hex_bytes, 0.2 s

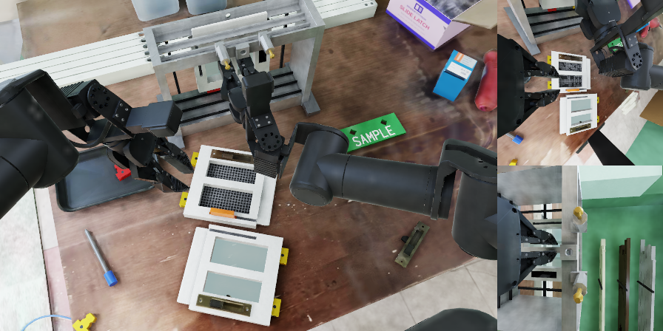R -32 609 565, -31 0 95, 95 0 31, 16. L -122 670 310, 49 87 -8, -17 0 -99, 32. Camera 783, 0 89 45, 100 0 0

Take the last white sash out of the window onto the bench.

8208017DE80476A806FFF800800800800800800B33
